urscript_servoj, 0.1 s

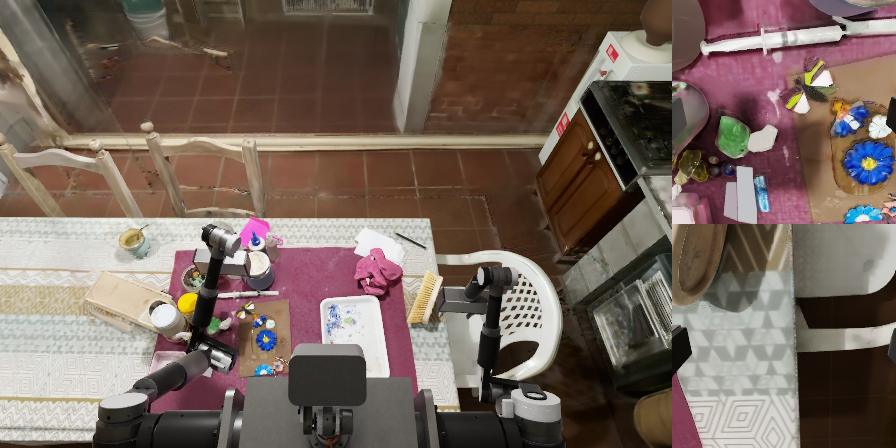R joints 121 -76 -85 -107 15 137 3, 394 -398 117, 2 1 -100, -5 -100 -1, 82. L joints -120 -97 112 -110 -3 138 -22, 489 331 183, 5 4 -100, -4 -100 -4, 82. Camera -85 -9 1349, 56 0 -83, 0 -100 0
servoj([2.1121, -1.3198, -1.4824, -1.8637, 0.2697, 2.3988, 0.0541]) # right
rq_move(0) # right
servoj([-2.0919, -1.6866, 1.9528, -1.9226, -0.0558, 2.4162, -0.3896]) # left
rq_move(1) # left

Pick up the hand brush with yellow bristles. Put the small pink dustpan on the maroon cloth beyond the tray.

servoj([2.1184, -1.3250, -1.4817, -1.8622, 0.2616, 2.4040, 0.0666]) # right
rq_move(2) # right
servoj([-2.0998, -1.7057, 1.9854, -1.9113, -0.0386, 2.4067, -0.4056]) # left
